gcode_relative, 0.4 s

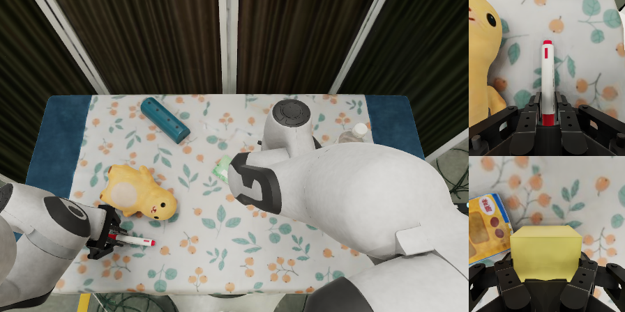R 491 -133 48, 0 0 -100, -94 33 0, 64. L 324 270 27, -4 -34 -94, -99 12 0, 16. Camera 188 -31 876, 40 0 -92, 0 -100 0

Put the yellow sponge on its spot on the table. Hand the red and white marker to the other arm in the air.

T1 G91 G1 X-23.5 Y16.8 Z42.1 A0.0 B0.0 C0.0 S24.7
T2 G91 G1 X2.8 Y-7.0 Z34.9 A0.0 B0.0 C0.0 S0.0
